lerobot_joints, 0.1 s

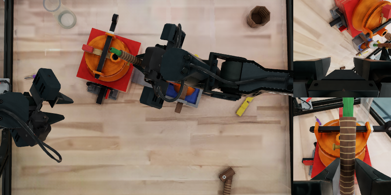R joints -9 100 69 -7 7 5, 109 26 188, 27 77 -58, 95 -32 1, 18. L joints 1 56 52 -50 -1 45, -3 204 205, 1 -63 -77, 71 -54 45, 49. Camera -4 4 865, 4 1 -100, -1 -100 -1
{"right_j1.pos": -8.8, "right_j2.pos": 99.5, "right_j3.pos": 69.4, "right_j4.pos": -6.8, "right_j5.pos": 7.1, "right_j6.pos": 4.7, "right_grip.pos": 22, "left_j1.pos": 0.6, "left_j2.pos": 55.6, "left_j3.pos": 52.2, "left_j4.pos": -49.7, "left_j5.pos": -0.8, "left_j6.pos": 44.7, "left_grip.pos": 62}

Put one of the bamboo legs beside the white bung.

{"right_j1.pos": -8.4, "right_j2.pos": 97.5, "right_j3.pos": 63.5, "right_j4.pos": -3.0, "right_j5.pos": 7.3, "right_j6.pos": 5.0, "right_grip.pos": 16, "left_j1.pos": 0.6, "left_j2.pos": 55.6, "left_j3.pos": 52.2, "left_j4.pos": -49.7, "left_j5.pos": -0.8, "left_j6.pos": 44.7, "left_grip.pos": 63}
